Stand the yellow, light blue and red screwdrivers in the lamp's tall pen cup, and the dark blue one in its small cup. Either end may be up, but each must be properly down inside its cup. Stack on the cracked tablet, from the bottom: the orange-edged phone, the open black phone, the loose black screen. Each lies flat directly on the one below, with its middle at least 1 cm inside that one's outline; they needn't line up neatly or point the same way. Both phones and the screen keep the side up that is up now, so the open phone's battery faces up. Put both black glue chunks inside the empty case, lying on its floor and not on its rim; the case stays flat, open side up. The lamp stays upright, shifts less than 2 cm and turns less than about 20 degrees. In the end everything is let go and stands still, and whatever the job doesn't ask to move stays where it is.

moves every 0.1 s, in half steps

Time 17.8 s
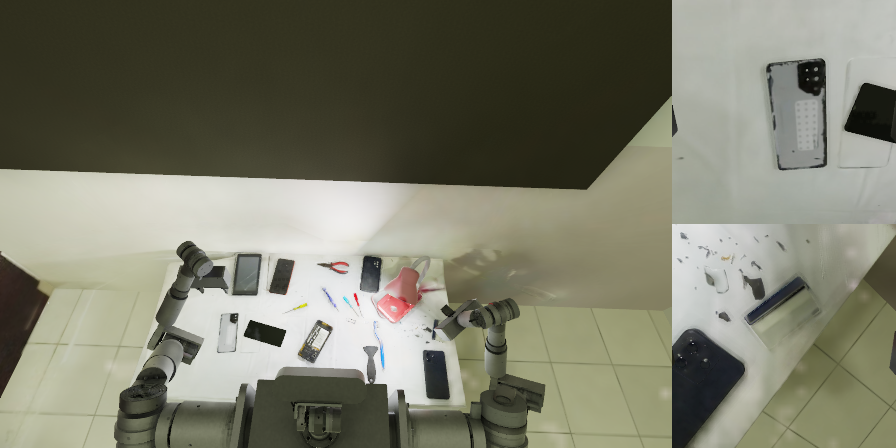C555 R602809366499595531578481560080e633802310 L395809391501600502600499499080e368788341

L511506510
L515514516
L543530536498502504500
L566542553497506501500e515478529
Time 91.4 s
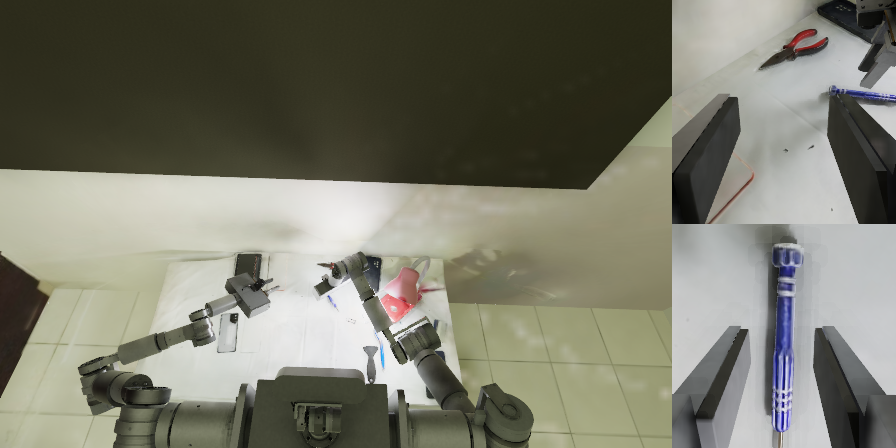C555 R498845407488598517583501555024e556787333 L449810400565550558566500425032e330780315

R509526491500506500500
R511532485
R512538479498504499500
R510532483
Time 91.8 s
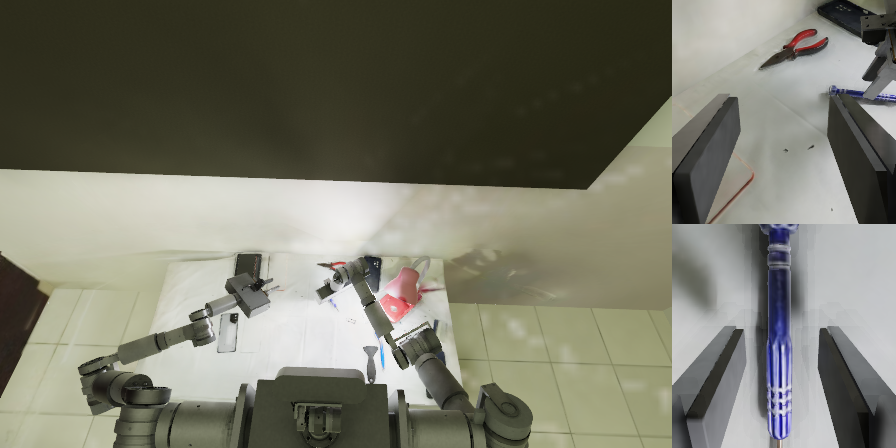C555 R500851405488598517585501552026e558790331 L449810400565550558566500425032e330780315

R508524488e521514499
R505516494e522506506
R508512502
R502506501
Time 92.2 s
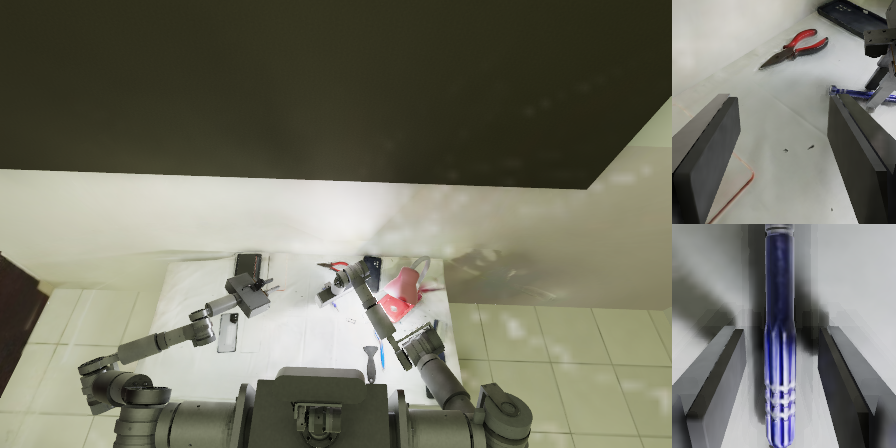C555 R500854403489598517585501552026e560792331 L449810400565550558566500425032e330780315

R500504500
hold
hold
hold
hold
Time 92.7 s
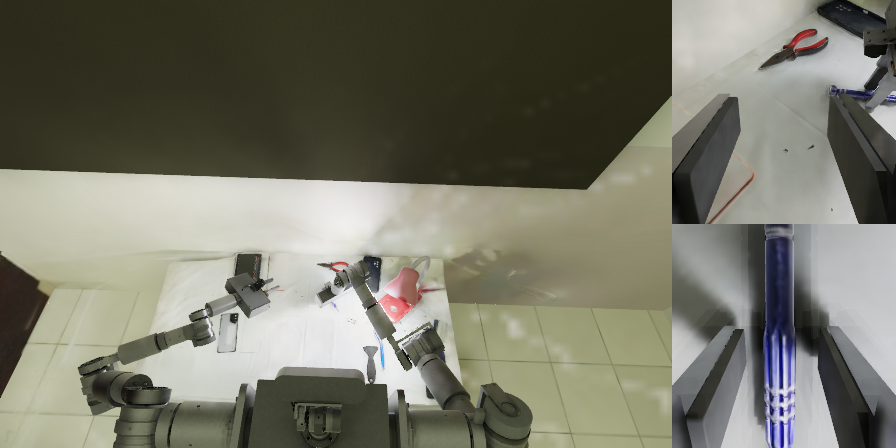C555 R500854404489598517585501552026e560792331 L449810400565550558566500425032e330780315

R500500500500500500474
R500500500500500500474
R500500500500500500490
R500500500500500500491
R500500500500500500491
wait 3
R500482500
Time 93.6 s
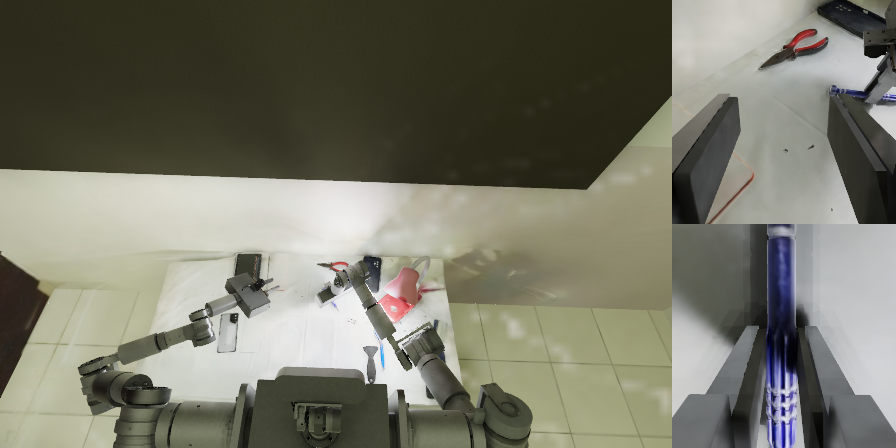C555 R501854403489598517585501552011e561793330 L449810400565550558566500425032e330780315

R500466500
R528454487511504505491
R558448470521508507491
R591474452526512510491e608588429
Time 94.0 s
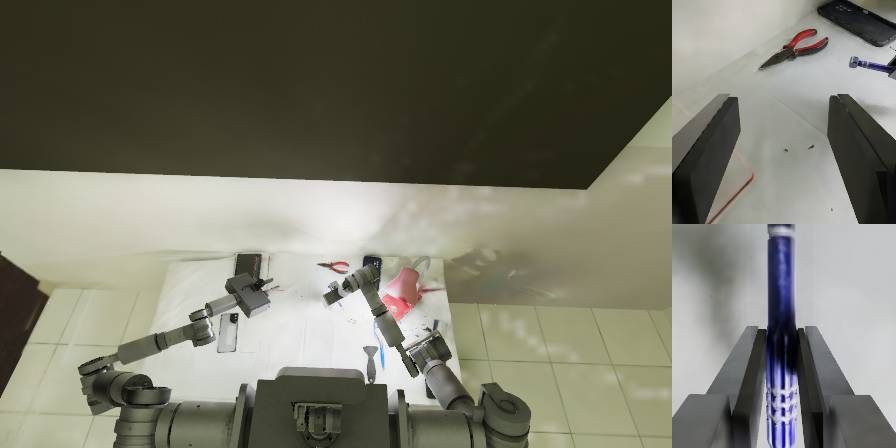C555 R508843400485595528587499549011e570800324 L449810400565550558566500425032e330780315

R601488445529514514491e622590409
R613500442530514512491
R609498441529514514491
R611498442529512514491
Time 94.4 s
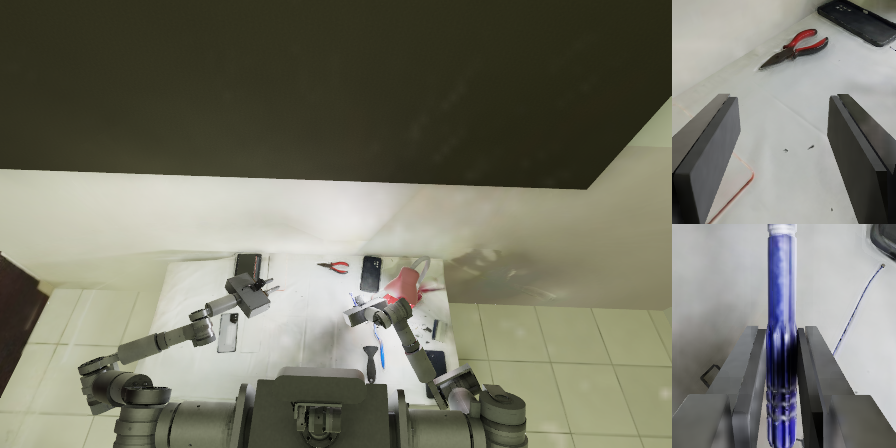C555 R528840389479584551592499540011e594815302 L449810400565550558566500425032e330780315

R614496445532510513491
R618496451531506514491
R620498455531502514491
R628498463533500513491
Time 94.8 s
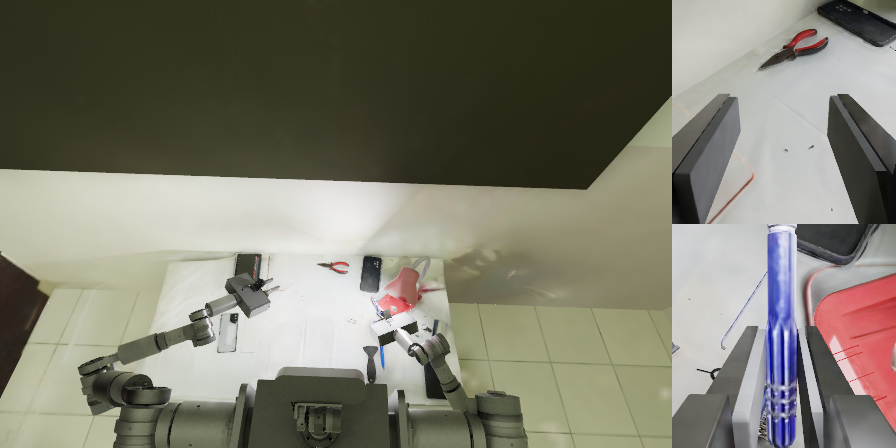C555 R549836382470564571593502537011e623815274 L449810400565550558566500425032e330780315

R628498467533496513491
R630500477533488513491
R631500484533484513491
R635502490534484512491e661356480
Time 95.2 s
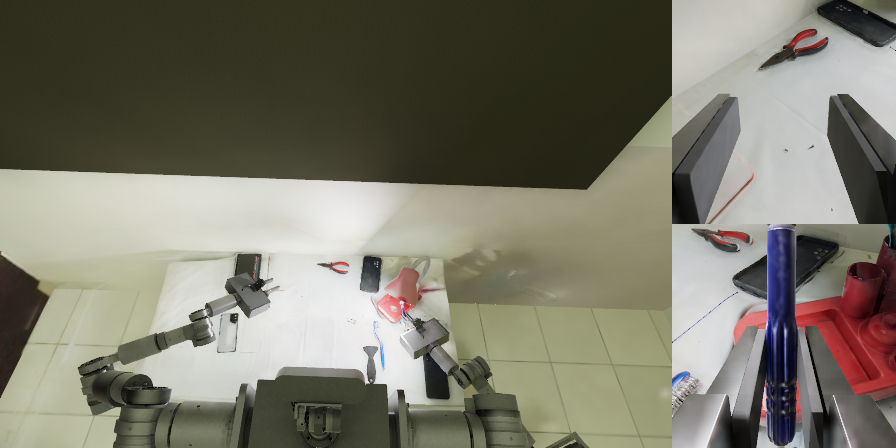C555 R572831378454535582588505547011e656795256 L449810400565550558566500425032e330780315

R629500494535484510491e643354534
R601500501524488505491
R571500504515492500491
R532494506509496500491
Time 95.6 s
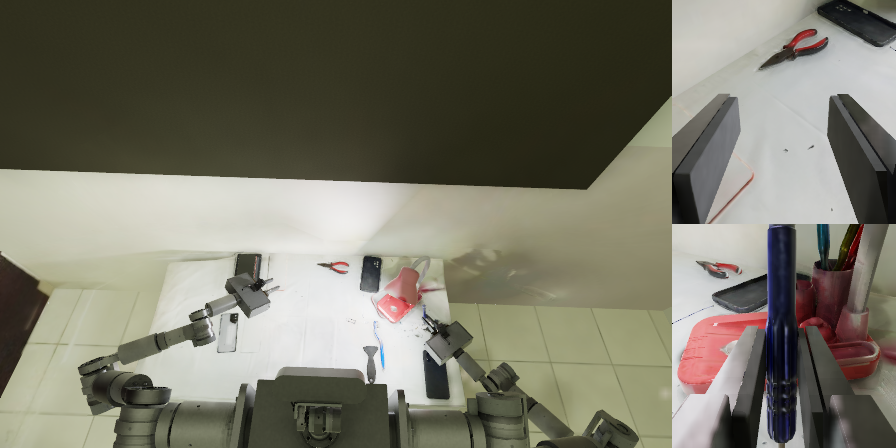C555 R589831377446519582584501555011e675776261 L449810400565550558566500425032e330780315

R510500502
hold
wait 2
R496494514504500502491
R492490527506502505491
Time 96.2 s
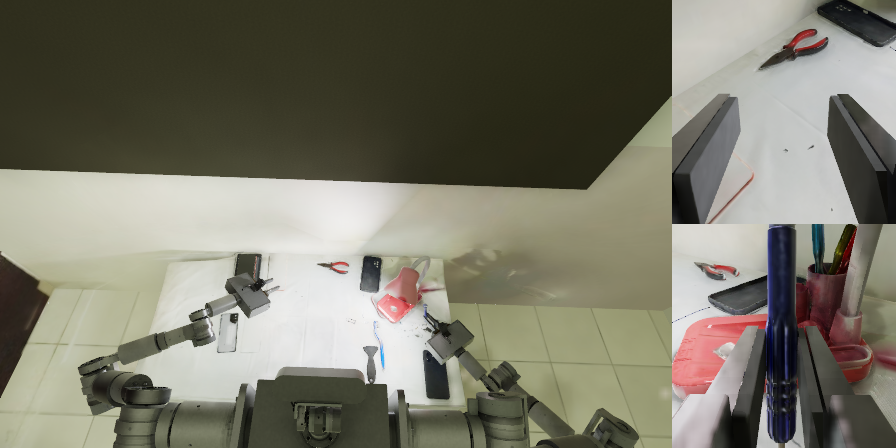C555 R589830379447518583584501554011e674776263 L449810400565550558566500425032e330780315

R478476561512502512491
R465466585517502517491
R456462594520504514491
R451468590518506513491
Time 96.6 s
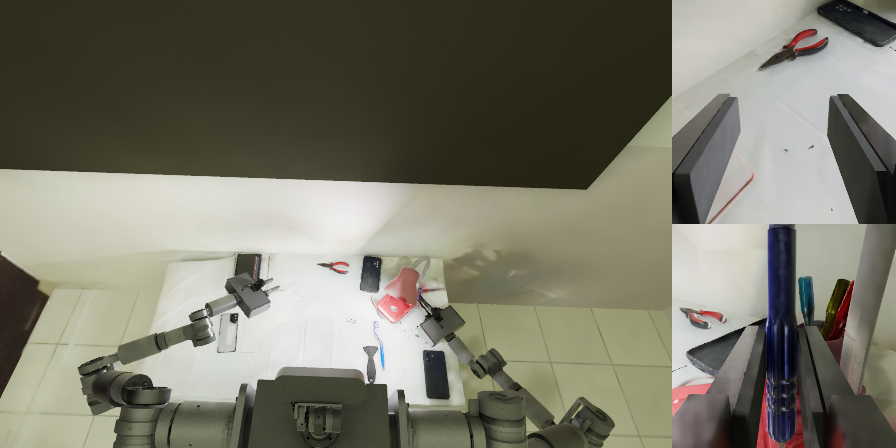C555 R583825395448503585585503552011e667787272 L449810400565550558566500425032e330780315

R449476580515506509491
R448480573513504506491
R454488560506502505491
R463492551e460528539
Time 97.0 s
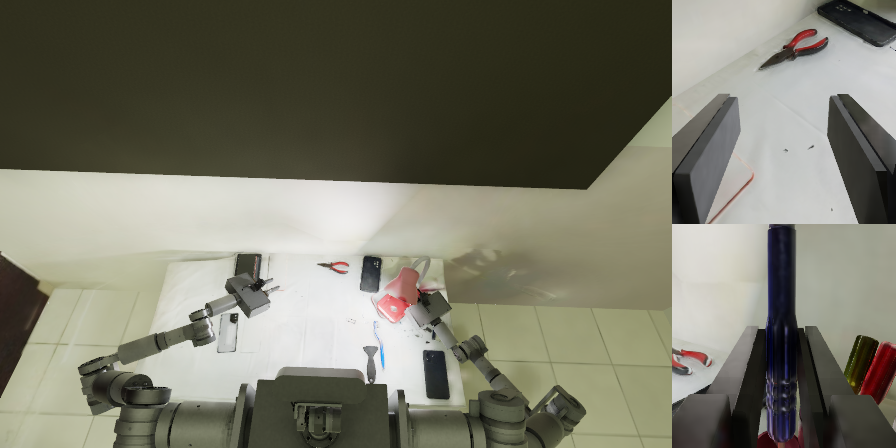C555 R574822409450495587587502550011e657796282 L449810400565550558566500425032e330780315

R471504539498500499491
R474512532497502496491
R482526516496506489491
R489536504496508485491
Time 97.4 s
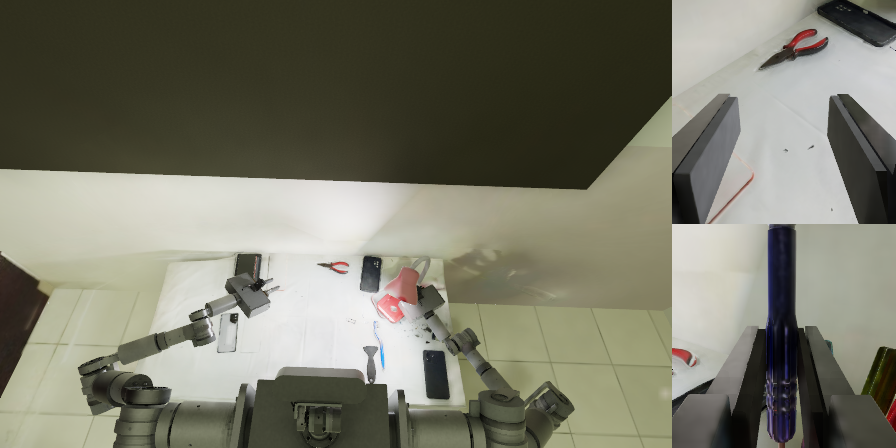C555 R570825415453499588588498547011e651801285 L449810400565550558566500425032e330780315

R493538497495508487491
R494534495495506487491
R495518496498504495491
R498504499
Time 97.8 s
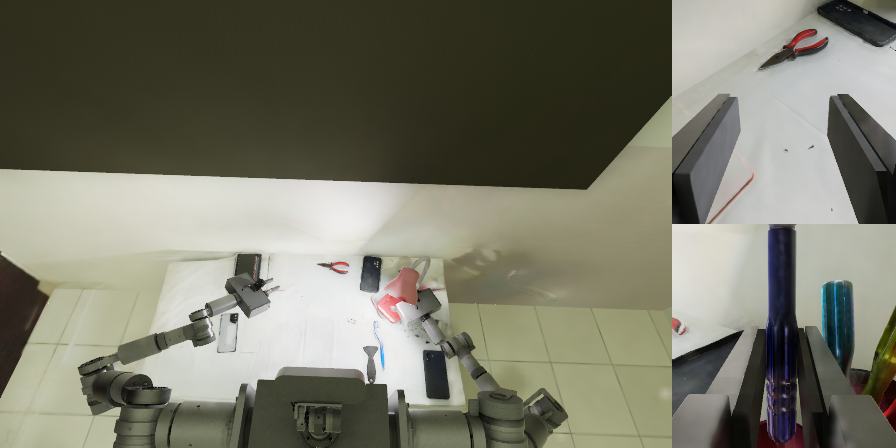C555 R569831415456505590589492544011e647804282 L449810400565550558566500425032e330780315

hold
hold
hold
R498498499500500500514
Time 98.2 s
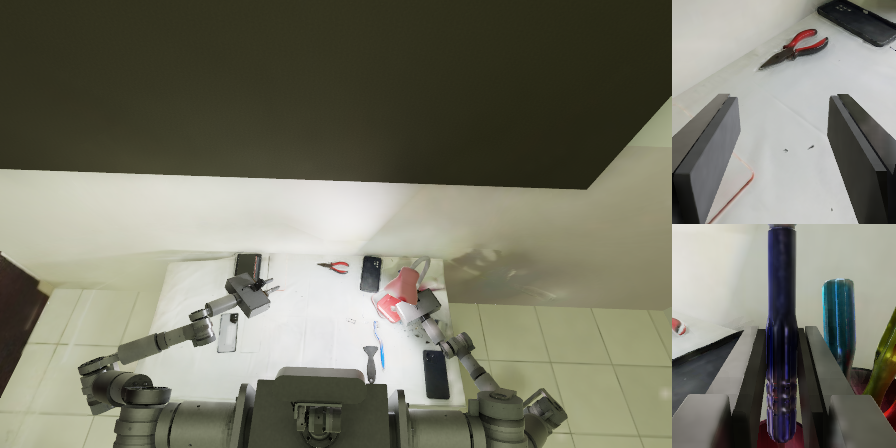C555 R569831415456505590590493544014e647804282 L449810400565550558566500425032e330780315

R500500500500500500513
R500500500501500498505
hold
hold
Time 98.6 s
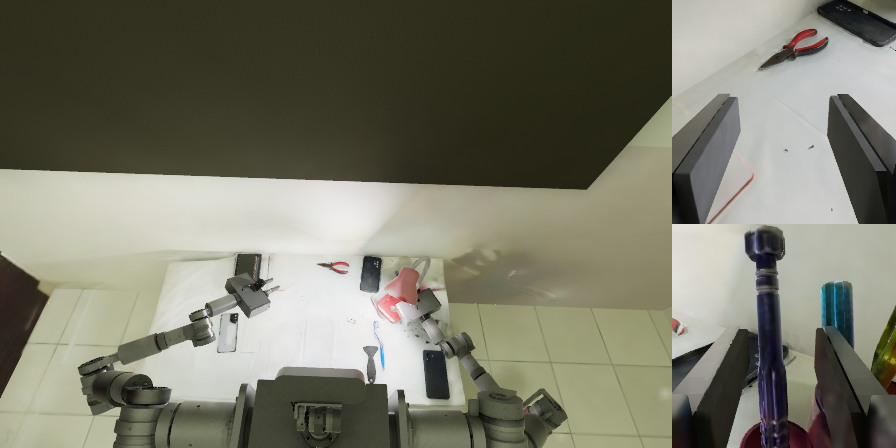C555 R569830415457505590590492544024e647804282 L449810400565550558566500425032e330780315

hold
R507502486495500506507
R514504471490500513507
R533510438489498506500
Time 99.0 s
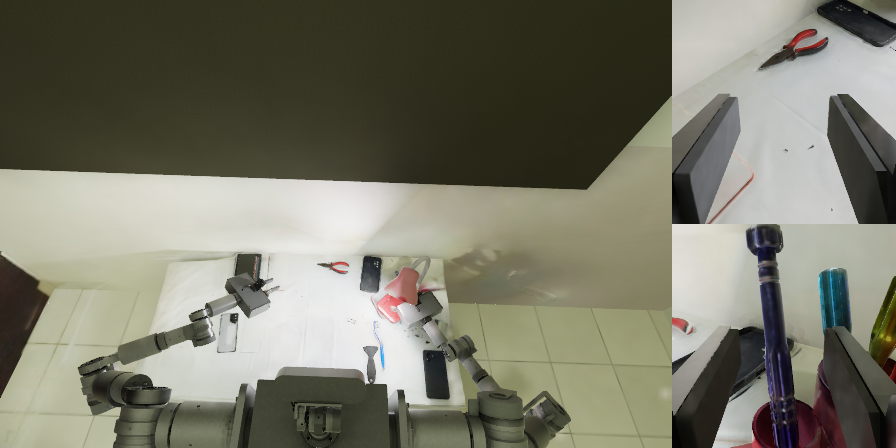C555 R571831410456506590590499544030e650802279 L449810400565550558566500425032e330780315

R547512409488498497500
R550518417471492478500
R541520435456486462500
R541500455456482457500
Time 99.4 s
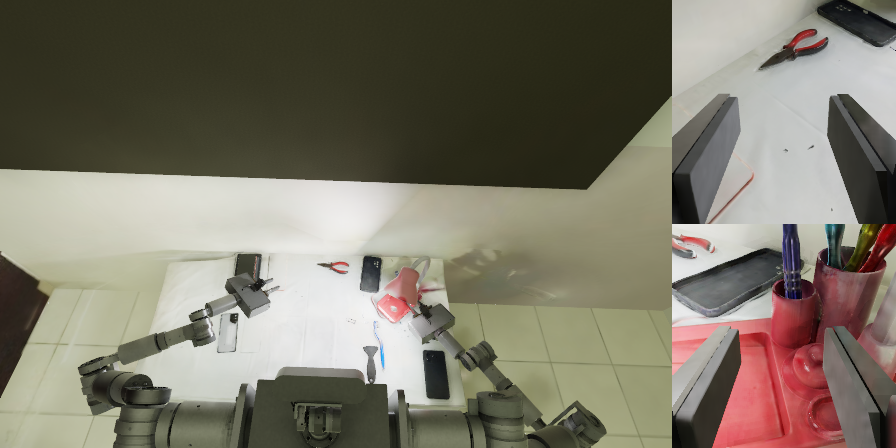C555 R579836394454537580586496551030e664789274 L449810400565550558566500425032e330780315

R539498463454482456500
R540494470455482455500
R535490472456482457500
R531492472456480457500
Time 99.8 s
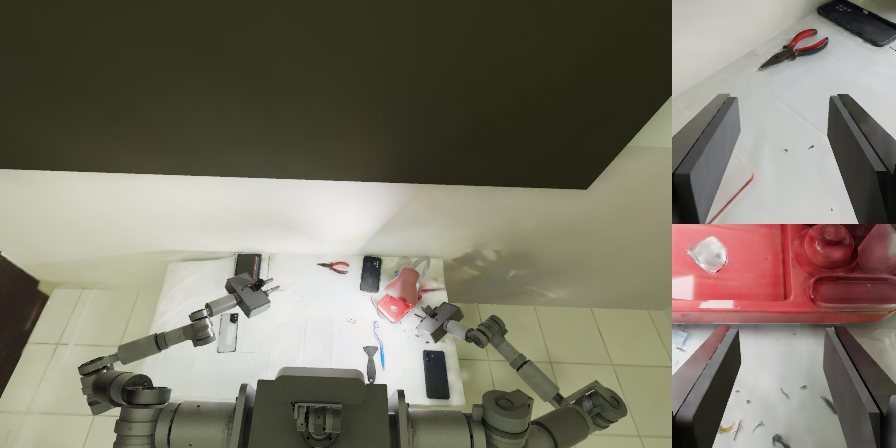C555 R587839384464577552575492565030e672777289 L449810400565550558566500425032e330780315

R528492473456480457500
R523492475457482460500e450514607
R523496475455482459500e433524610
R514504471455482464500
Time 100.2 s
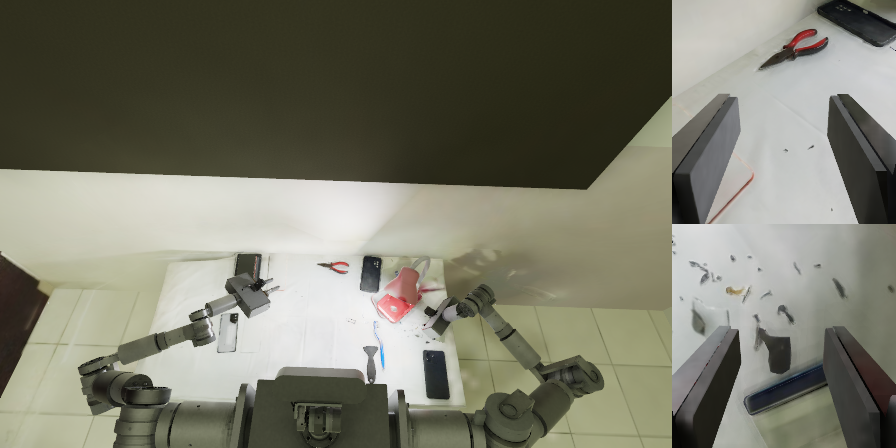C555 R595840375487598516563496577030e663778309 L449810400565550558566500425032e330780315

R513506473457482464500
R507532486474490479500e441530545
R495552502494496495500e458550496
R493552490
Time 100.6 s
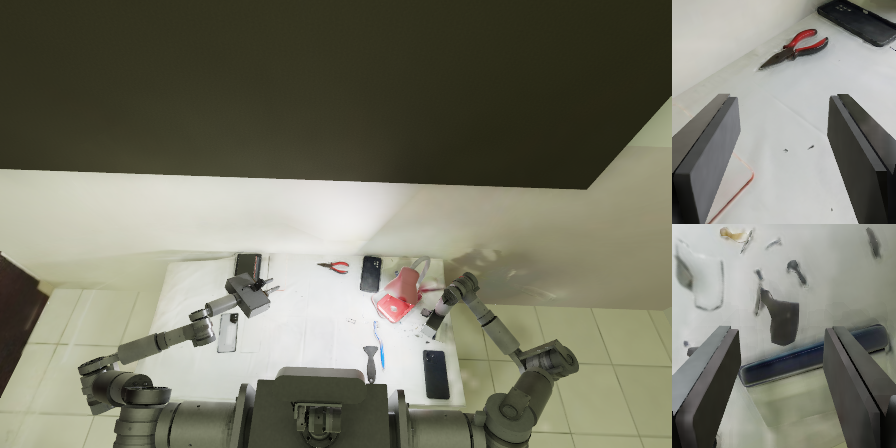C555 R596847373500600500558500582030e653783319 L449810400565550558566500425032e330780315

R497532492
R499512497
Re493510497
Re493510497
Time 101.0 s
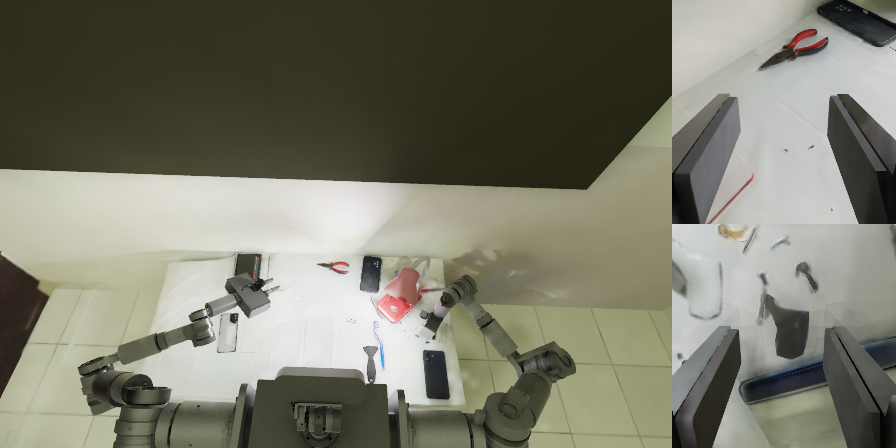C555 R596850373500600500558500582030e652785318 L449810400565550558566500425032e330780315

hold
hold
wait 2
R501512503
R502522505
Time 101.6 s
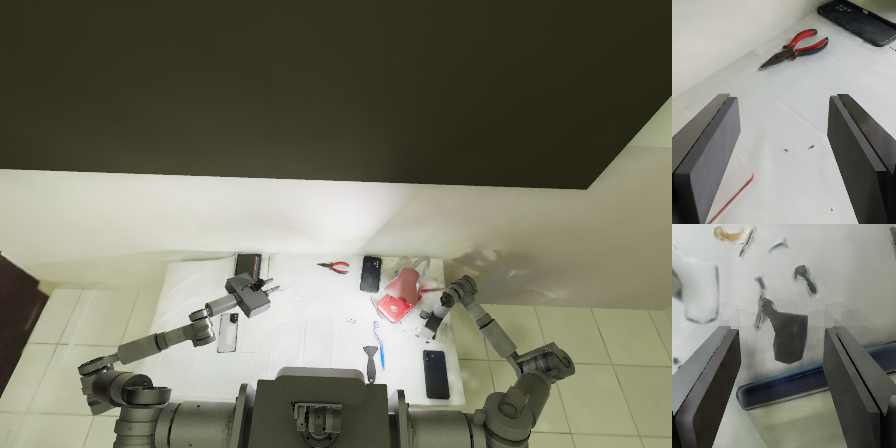C555 R596851373499600500558500582030e652786317 L449810400565550558566500425032e330780315

R502522501
R499520497
R499514497e490514493
R500508500e489514495
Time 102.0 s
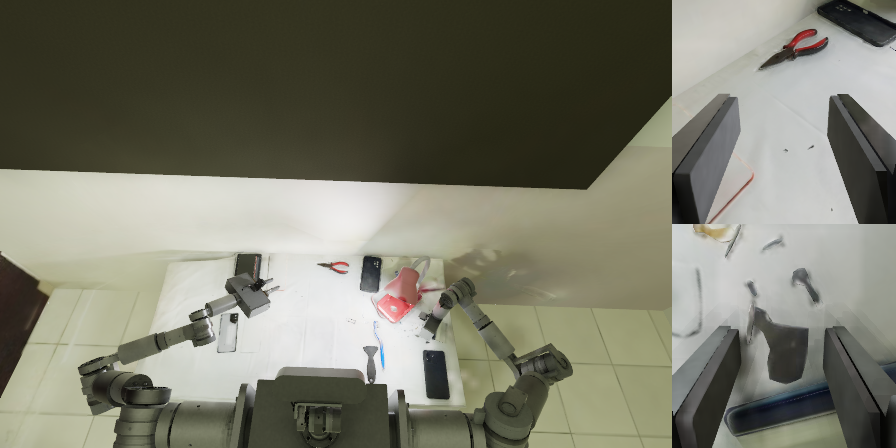C555 R596855373500600500558500582030e651788316 L449810400565550558566500425032e330780315

R496506498
R498504499
hold
hold
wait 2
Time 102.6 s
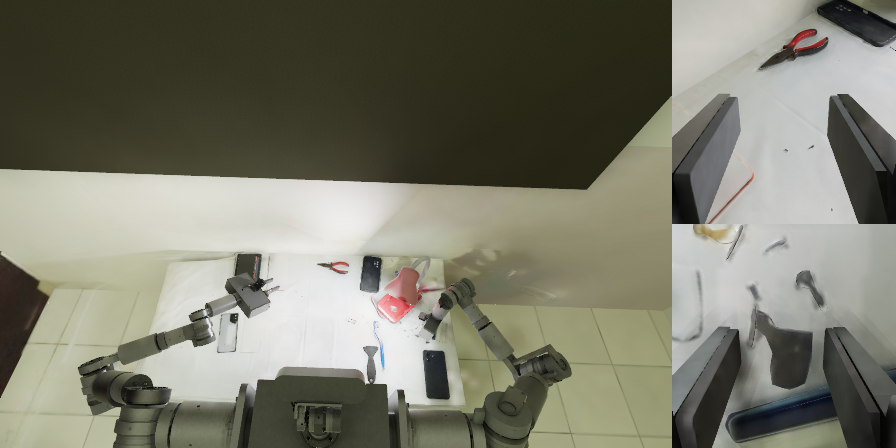C555 R596855373500600500558500582030e650788316 L449810400565550558566500425032e330780315

R500502500500500500481
R500502500500500500481
R500500500500500500493
R500500500500500500495
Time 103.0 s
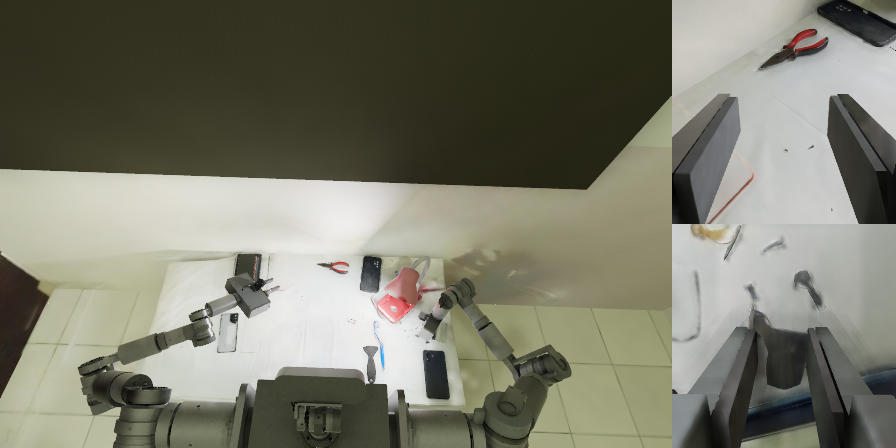C555 R596855373500600500558500582018e650788316 L449810400565550558566500425032e330780315

R500500500500500500495
R500500500500500500495
R500500500500500500505
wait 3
R500482500
R500464500
R464458505514512509500
R427456510526522519500
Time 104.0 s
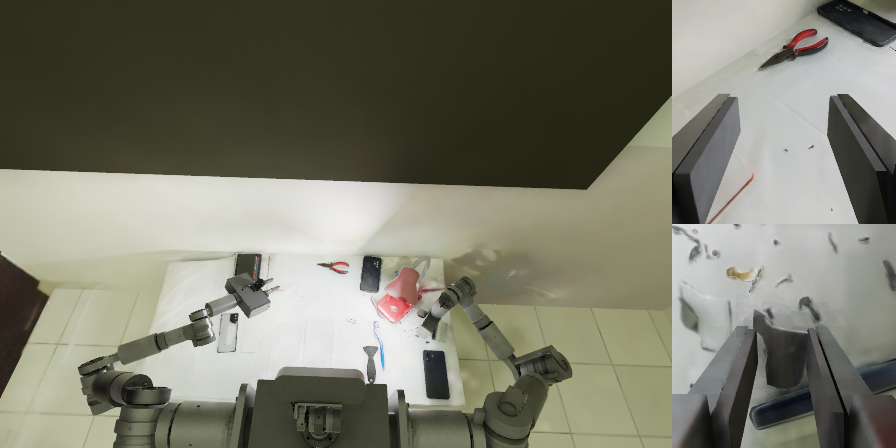C555 R590848374495600507563498578018e650789315 L449810400565550558566500425032e330780315

R411466502529526522500
R406476503530528525500
R402480501532528526500e474550452
R402480501532528526500e462556449
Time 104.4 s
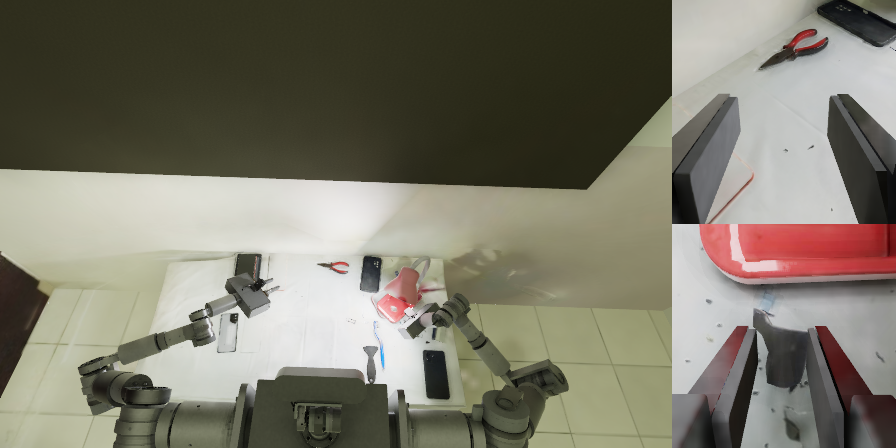C555 R572842377483593533580493560018e646796308 L449810400565550558566500425032e330780315

R401484504530530525500
R406486513529534522500
R412490527529536518500
R419492537525538516500
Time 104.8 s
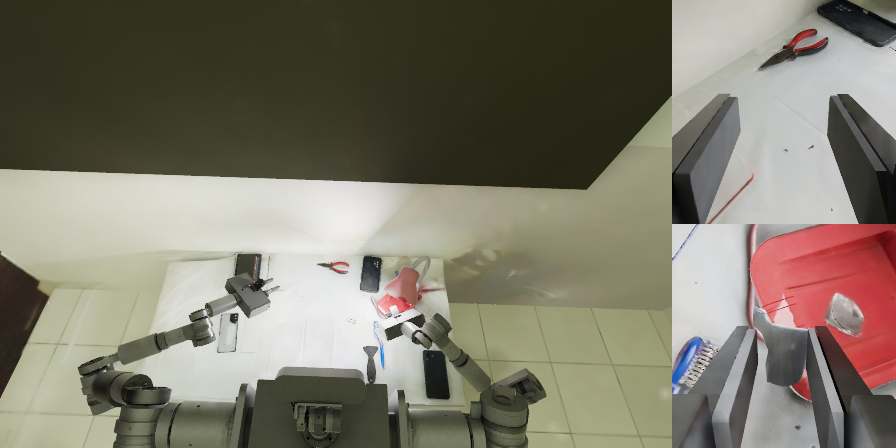C555 R555839383483579559594495533018e632807302 L449810400565550558566500425032e330780315

R428498550523540513500
R435502564519542511500
R447508577514544507500e364530518
R459510589510548502500e358514531
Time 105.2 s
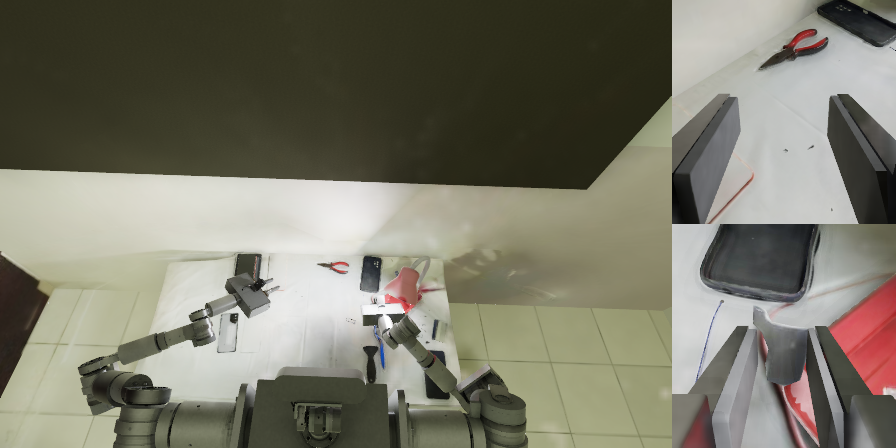C555 R546840399503569572600497499018e608813305 L449810400565550558566500425032e330780315

R465512594507548503500
R467510599507546503500
R473510600506546501500
R474510598504544500500
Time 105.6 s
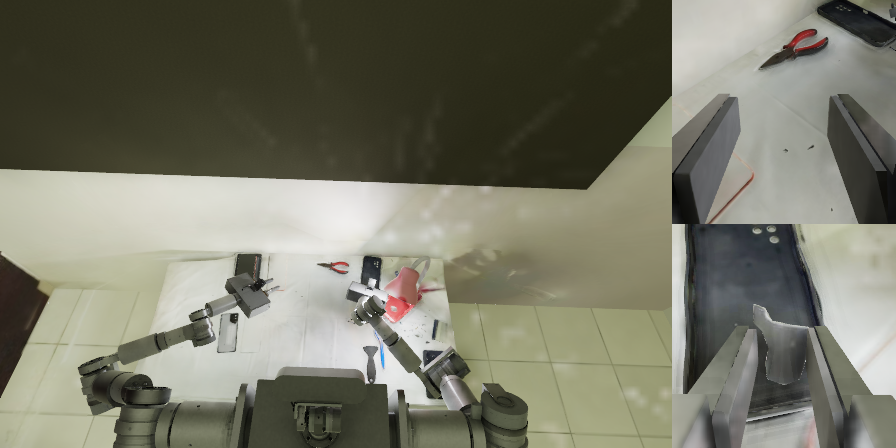C555 R543844419529566570593499463018e583809316 L449810400565550558566500425032e330780315

R482516576504528500500
R492520556503514499500
R505524536500506500500
R508526521
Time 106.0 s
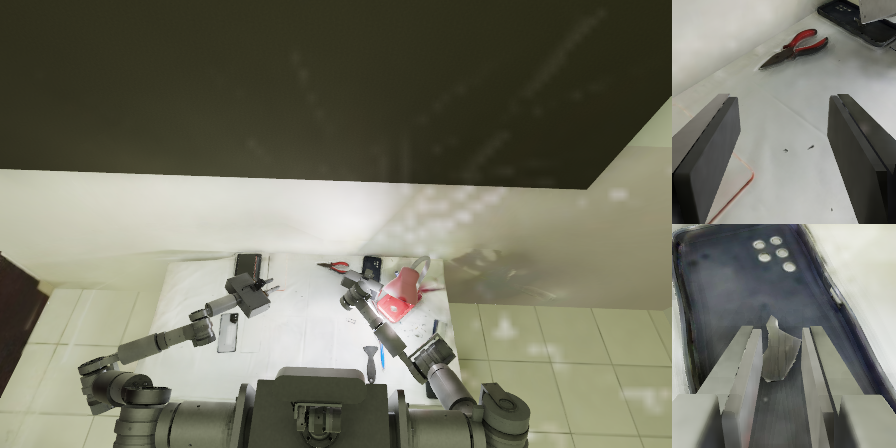C555 R542849430536565567589499453014e573803323 L449810400565550558566500425032e330780315

R506516511
R504512502
R500500500
R500500500
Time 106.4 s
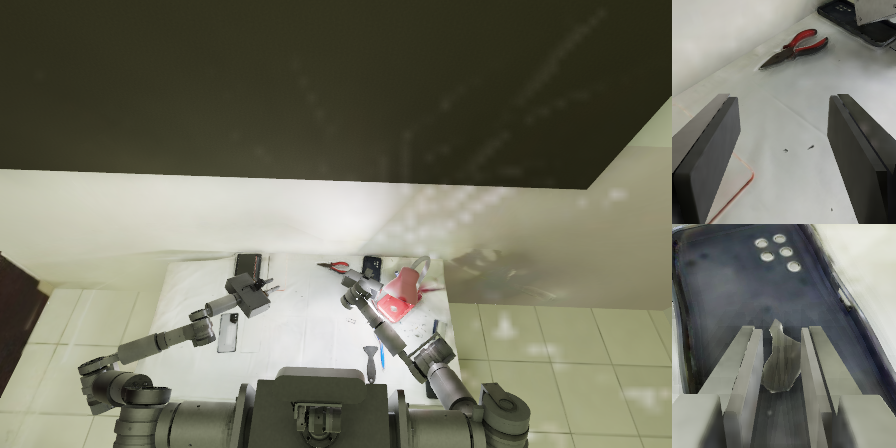C555 R543851431536565567588500453014e572802324 L449810400565550558566500425032e330780315

hold
hold
R500500500500500500515
R500502500500500500515
R500500500500500500505
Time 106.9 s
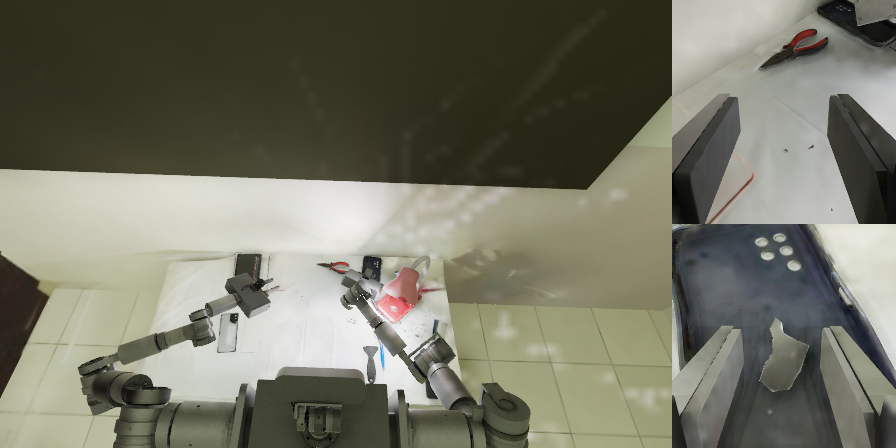C555 R543851431536565567588500453028e572802324 L449810400565550558566500425032e330780315

hold
R500488500
R500478500
R499482502e510494511
